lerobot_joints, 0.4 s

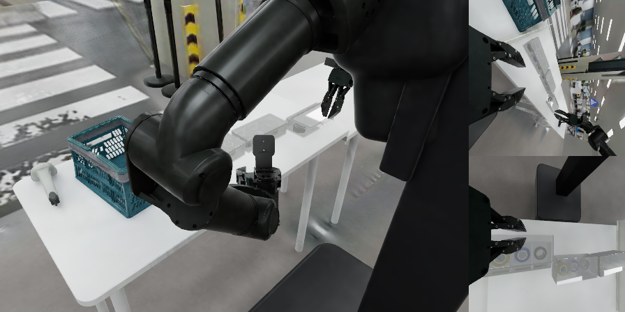R joints 128 -102 -95 -84 -16 -10 44, 304 -409 76, 0 37 -93, 100 -1 0, 16. L joints 171 113 100 -110 22 -27 29, 214 96 121, 67 -63 -39, -68 -73 1, 60. Camera -291 667 709, 59 -56 -58, -69 -72 0
{"right_j1.pos": 128.0, "right_j2.pos": -101.5, "right_j3.pos": -94.7, "right_j4.pos": -84.2, "right_j5.pos": -15.7, "right_j6.pos": -10.0, "right_j7.pos": 43.5, "right_grip.pos": 16, "left_j1.pos": 171.2, "left_j2.pos": 112.8, "left_j3.pos": 100.3, "left_j4.pos": -109.8, "left_j5.pos": 22.2, "left_j6.pos": -27.0, "left_j7.pos": 28.7, "left_grip.pos": 61}

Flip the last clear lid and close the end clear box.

{"right_j1.pos": 129.5, "right_j2.pos": -98.4, "right_j3.pos": -94.7, "right_j4.pos": -81.3, "right_j5.pos": -28.4, "right_j6.pos": -16.4, "right_j7.pos": 45.7, "right_grip.pos": 18, "left_j1.pos": 171.2, "left_j2.pos": 112.8, "left_j3.pos": 100.3, "left_j4.pos": -109.8, "left_j5.pos": 22.2, "left_j6.pos": -27.0, "left_j7.pos": 28.7, "left_grip.pos": 61}
